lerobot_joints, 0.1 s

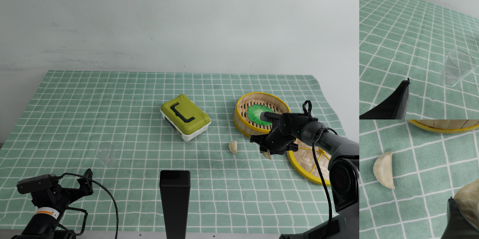R joints 0 89 -50 0 39 12, 313 -300 71, 25 0 -97, -20 -98 -5, 23. L joints 1 0 -1 3 27 -18, 171 307 130, 92 3 -39, 12 -97 22, 100. Camera -128 -4 739, 65 1 -76, 1 -100 1
{"right_j1.pos": -0.1, "right_j2.pos": 89.3, "right_j3.pos": -49.6, "right_j4.pos": 0.0, "right_j5.pos": 39.2, "right_j6.pos": 11.9, "right_grip.pos": 24, "left_j1.pos": 0.5, "left_j2.pos": 0.1, "left_j3.pos": -0.7, "left_j4.pos": 3.5, "left_j5.pos": 26.7, "left_j6.pos": -17.8, "left_grip.pos": 100}

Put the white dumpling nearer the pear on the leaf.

{"right_j1.pos": -0.1, "right_j2.pos": 86.8, "right_j3.pos": -51.4, "right_j4.pos": 0.0, "right_j5.pos": 43.2, "right_j6.pos": 11.9, "right_grip.pos": 0, "left_j1.pos": 0.5, "left_j2.pos": 0.1, "left_j3.pos": -0.7, "left_j4.pos": 3.5, "left_j5.pos": 26.7, "left_j6.pos": -17.8, "left_grip.pos": 100}
